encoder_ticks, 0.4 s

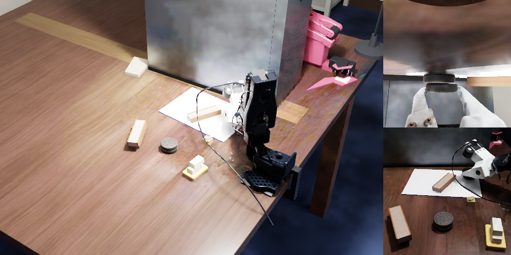R joints 38 -5 82 -50 -92, 159 -150 25, 63 -59 -50, 69 73 0, 40. Camera -382 822 833, 45 -65 -62, -82 -57 0
2480,1988,2985,1482,998,40

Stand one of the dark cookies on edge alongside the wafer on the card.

2459,1747,2956,1787,1035,29
